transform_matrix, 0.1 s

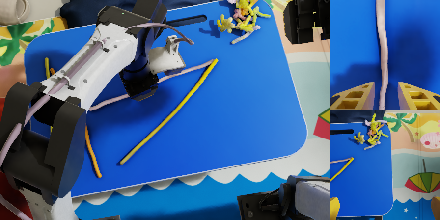R 269 -271 303, 47 -1 -89, 1 -100 1, 94. L 304 42 40, -3 2 -100, -96 -28 2, 23. Camera 5 2 847, 28 -1 -96, -15 -99 -4
right matrix: 0.885 0.005 0.465 0.269 0.009 -1.000 -0.005 -0.271 0.465 0.009 -0.885 0.303; gripper: 0.094
left matrix: 0.275 -0.961 -0.030 0.304 -0.961 -0.275 0.016 0.042 -0.023 0.024 -0.999 0.040; gripper: 0.023

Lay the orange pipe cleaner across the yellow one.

right matrix: 0.885 0.005 0.466 0.269 0.008 -1.000 -0.005 -0.271 0.466 0.008 -0.885 0.303
left matrix: 0.452 -0.892 0.009 0.297 -0.892 -0.452 -0.007 0.056 0.011 -0.005 -1.000 0.064
